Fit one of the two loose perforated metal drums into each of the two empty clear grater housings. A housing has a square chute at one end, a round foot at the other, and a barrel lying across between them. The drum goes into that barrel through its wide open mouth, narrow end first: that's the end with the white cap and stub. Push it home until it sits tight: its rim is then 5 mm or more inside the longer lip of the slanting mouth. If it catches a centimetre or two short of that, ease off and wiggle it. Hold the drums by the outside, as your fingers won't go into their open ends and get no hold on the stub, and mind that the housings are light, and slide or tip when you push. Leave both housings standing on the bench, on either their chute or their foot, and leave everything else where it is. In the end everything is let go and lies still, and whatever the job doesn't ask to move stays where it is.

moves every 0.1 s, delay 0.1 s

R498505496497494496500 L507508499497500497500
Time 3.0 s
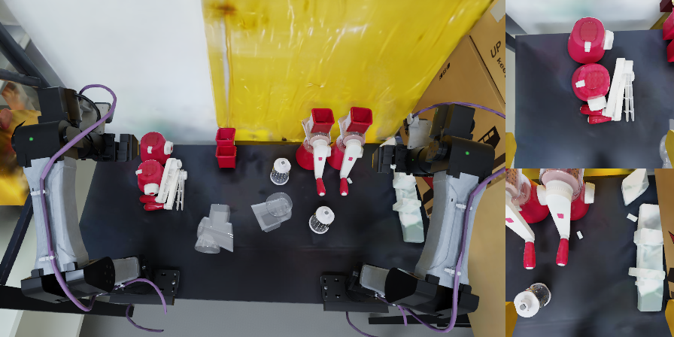C562 R596664341504589545600499494093 L418662350503587549600498497093

R496510491494488492500 L515515497494500494500
R490517487491478486485 L530530496487501491500
R486520482489471482485 L542540497483503488500
R482522479488465478492 L553550495478504487500
R482521476488463476500 L558554492475504487500
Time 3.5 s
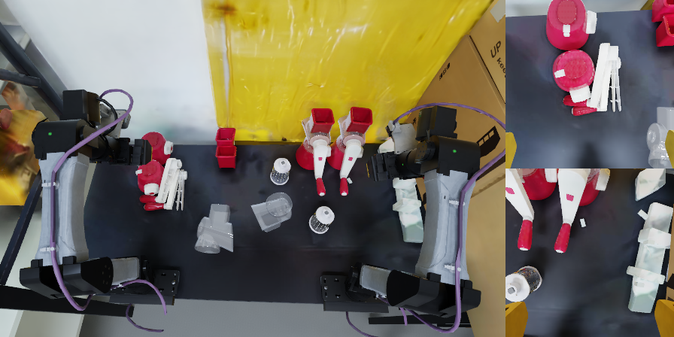C562 R591671339504593537597488520079 L428674349511594533599491493093

R482523475488460474500 L563554489474504488500
R484524476488460473500 L564553488474503490500
R485525477489459472500 L563553487473502493500
R486523479491459472500 L562553486471501495500
R486522481492459472500 L562549488472501498500
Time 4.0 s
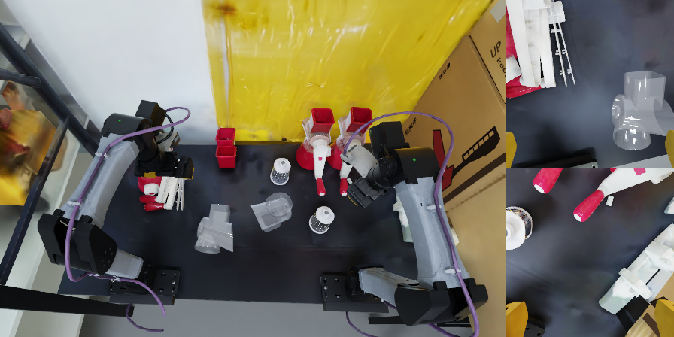C562 R579684331514596525565472570079 L453697345518598497598482488093

R486521484494458472500 L562545488472501501500
R486521486496458472500 L559543488474501503500
R486522487497458471500 L556539491477502505500
R485522488498458471500 L543529492482500504500
R484522490498457471500 L532521493486500504500
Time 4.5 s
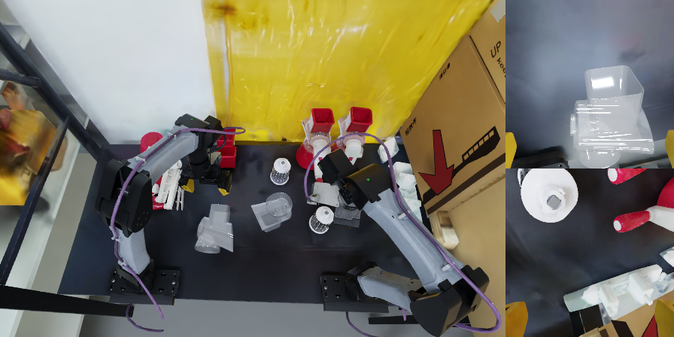C562 R569696324529592527505470595079 L475719342508594467598486485093

R483523490499457470500 L517506492490498502500
R483525491499457469500 L508497493493497501500
R482525491500457468500 L502493491493497500500
R482523492502457469500 L501493491493497500500
R484519491503460472500 L501493491493497500500
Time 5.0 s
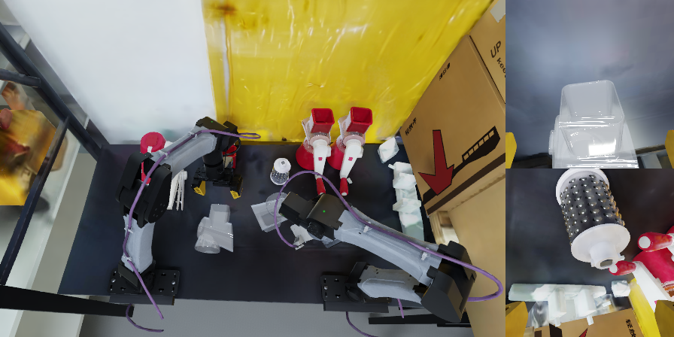C562 R558708317537582543443484580079 L480722342507593464598487485093

R487517490504463474500 L501493491494498500500
R493511493504472478500 L499494490494498501500
R498506497504480483500 L497497489494499502500
R502499502504489488500 L496498491495499502500
R505496503503494491500 L497499495497500502500
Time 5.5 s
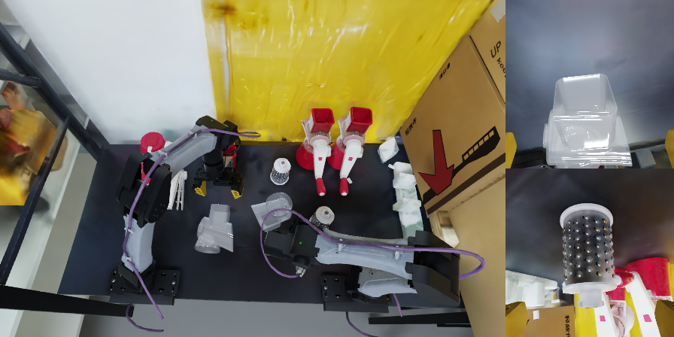C562 R552715313535575557417496556079 L480721340508591460598486487093

R507495503503496492500 L498500498
R508495502503496492500 L500500499
R508495502502497492500
R508495502502497492500
R508496501502498493500
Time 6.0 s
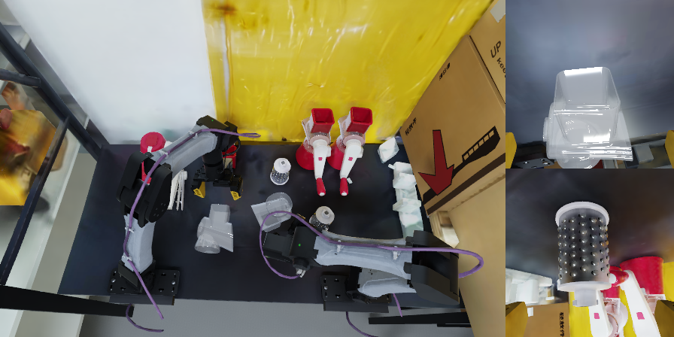C562 R552715314535573559416497554079 L480720340507591459598487488093

R508497500501498494500
R508498499500499495500
R507498499499500496500
R504499499
R502499500
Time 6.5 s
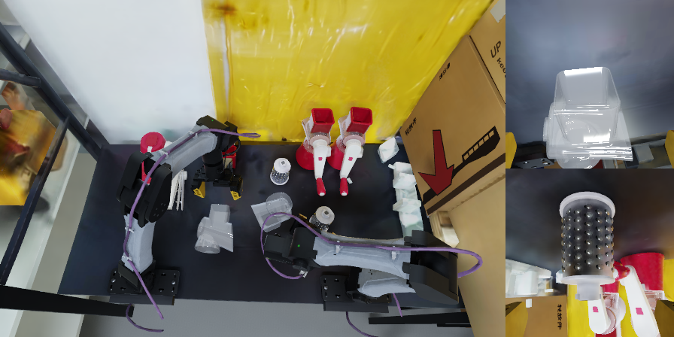C562 R554714314537571560415501552079 L480720340507591459598487488093

hold
hold
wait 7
R491507508502497505500 L501507496496500502500
R483514517503495509500 L503514492492499504500
R489523527504495510500 L503529484487499507500
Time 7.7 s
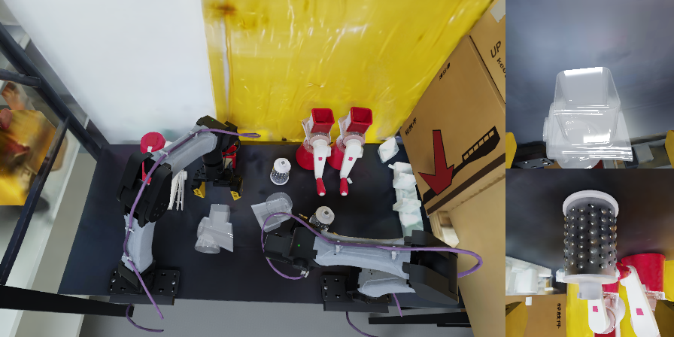C562 R553715315536571560414501551079 L480722339506590457599488489093

R497529533505496508500 L504539478484500509500
R508530532504498504500 L501536472485500508500
R512527529503499502500 L498531469486500507500
R510520522503499502500 L498519476491499504500
R507514516503499501500 L501511486495498501500
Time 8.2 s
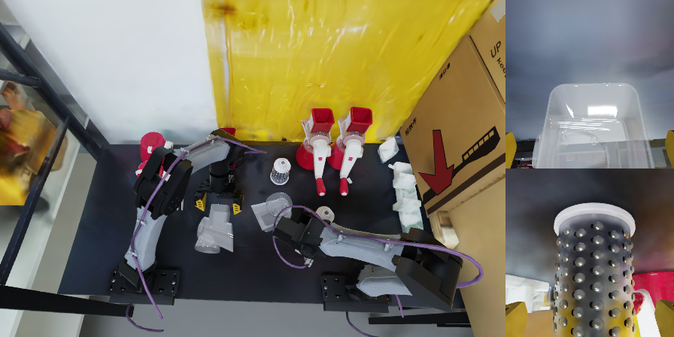C562 R562727323539572557416504554079 L478734331494582443599499488093

R499508511503498502500 L503506492497498499500
R496503509504498502500 L504504494497498499500
R495502507504499503493 L504503494497498498478
R496502505503499503493 L504503494497498498479
R497502504503500502500 L503503494497499498489
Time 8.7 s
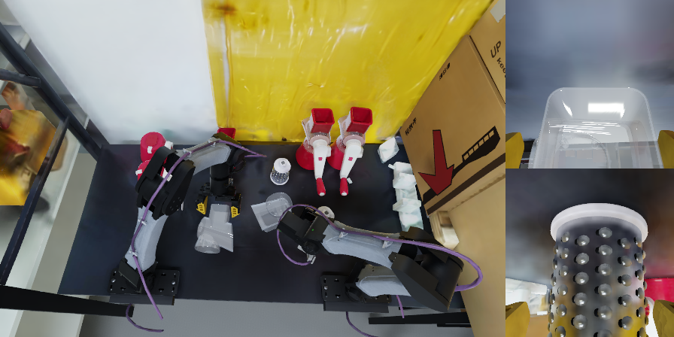C562 R562728325538572558414504552073 L478735330495582443599498489072

R498502504503500502500 L502503495497499499500
R498501503503500502500 L502502496
R498501503502500502500 L501502498
R498500502502500502460 L500501499499500500460
R499499501501500501460 L500500499500500500460
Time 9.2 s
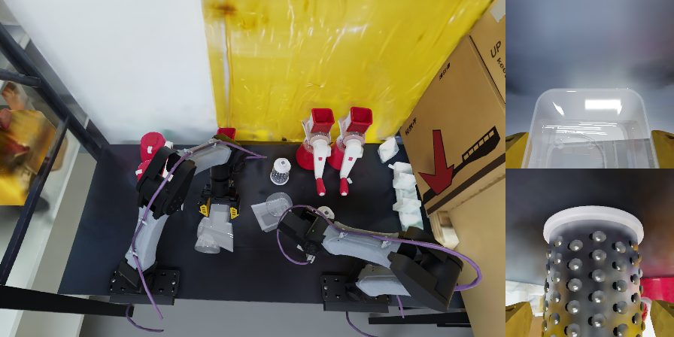C562 R561729326537571560414501552060 L479736329496580441599497490059

R500499500500500500461 L499500500500500500461
R500500500500500500461 L499500500500500500461
R500499500500500500461 L499500500500500500461
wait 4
R506495491494501498490
R512491483489501496490
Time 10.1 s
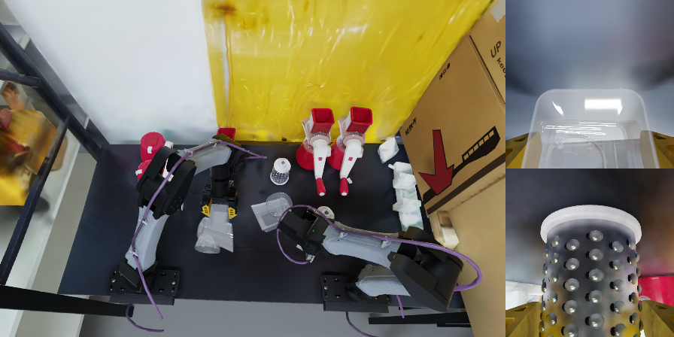C562 R561729326537571560414502552060 L479736329497580441600497490059

R510483474481504502490
R502477468475507510490
R491475463468510521490
R487478456463512528490
R484483451459513532490
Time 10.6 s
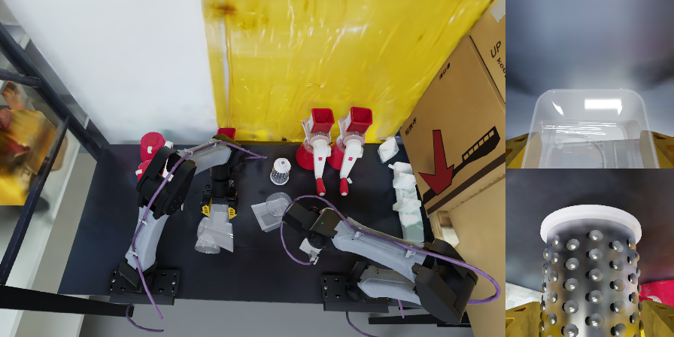C562 R562721320530587540419501558060 L479736329497580441600497490059

R479486448457511535490
R472491452458510538490
R467493457460509542490
R462501463462510544490
R458506468463511546490
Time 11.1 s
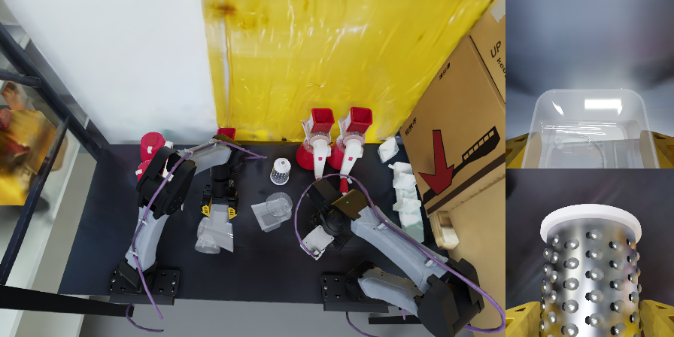C562 R558719310494600499434497575060 L479736329497580441600497491059

R455513478466512546490
R452517489471514547490
R453518498477515543490
R456518503481515539490
R465516500485511530490
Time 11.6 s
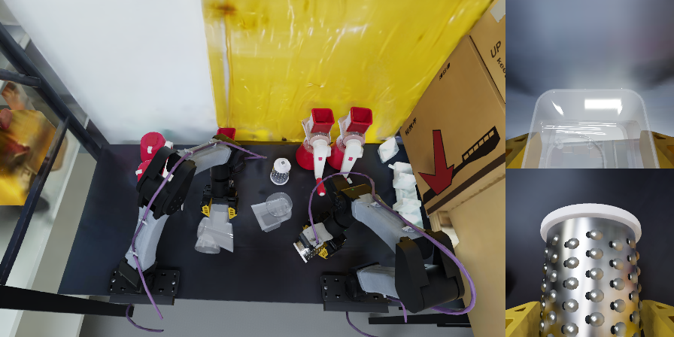C562 R549731305453583470451504587060 L479736329497580441600497491059

R472513498488508523490
R478505498492505518490
R485504497494503512490
R490501498497502508490
R492501498498501506490
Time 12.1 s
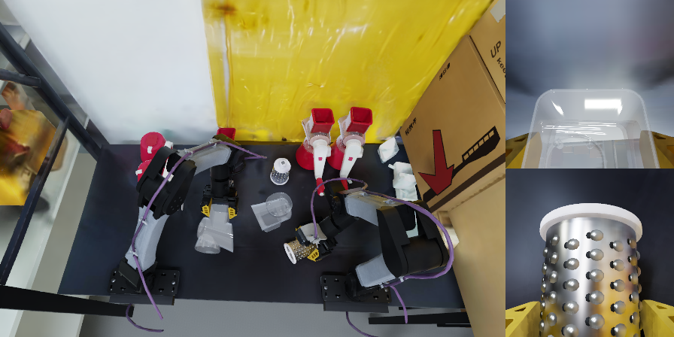C562 R544735304439571466456506590060 L479736329497580441600497491059

R493501498498501506490
R493501498498501505490
R493501498498501505521
R493501498498501505521
R493500498498501505519
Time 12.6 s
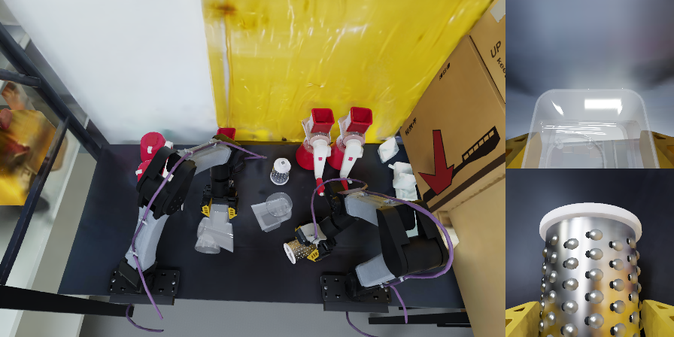C562 R544736304439571467456504590079 L479736329497580441600497491059

R494498496496501505500
R494496496496502505500
R494495496496502505500
R496496500500503497500
R499499505504505489500
